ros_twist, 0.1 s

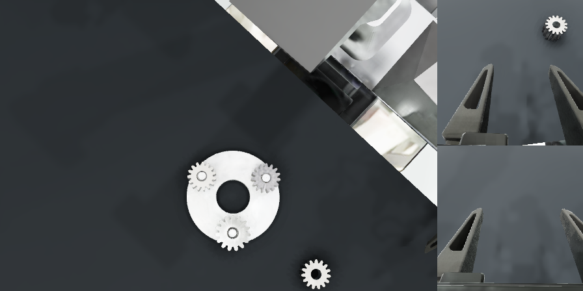R 170 -318 145, 86 10 -51, 10 -99 -2, 71. L 163 314 124, 82 -11 -55, -12 -99 2, 49. Camera 336 82 855, -11 -11 -99, -69 72 0

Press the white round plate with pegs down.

right_twist: {linear: {x: 0.244, y: 0.108, z: 0.034}, angular: {x: -0.05, y: 0.26, z: 0.47}}
right_gripper: {position: 0.070}
left_twist: {linear: {x: 0.174, y: -0.243, z: -0.034}, angular: {x: -0.39, y: 0.37, z: -0.69}}
left_gripper: {position: 0.006}
